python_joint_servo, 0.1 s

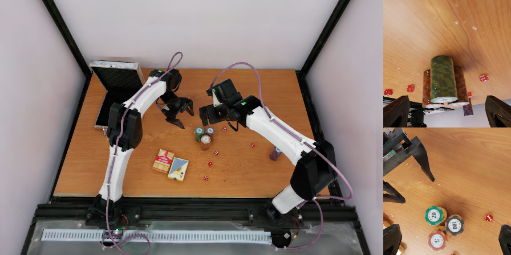R joints 35 90 78 -41 2 13, 348 -71 198, 51 31 -80, 39 -91 -11, 89. L joints -24 137 124 -78 33 -81, 382 31 92, -24 -50 -83, 85 -53 7, 70. Camera -178 1 952, 52 1 -85, 0 -100 -1
right.servo_j([0.616, 1.574, 1.364, -0.716, 0.038, 0.222])
right.gripper.move(0.089)
left.servo_j([-0.413, 2.384, 2.160, -1.366, 0.584, -1.407])
left.gripper.move(0.070)

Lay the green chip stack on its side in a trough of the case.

left.servo_j([-0.423, 2.439, 2.223, -1.431, 0.662, -1.446])
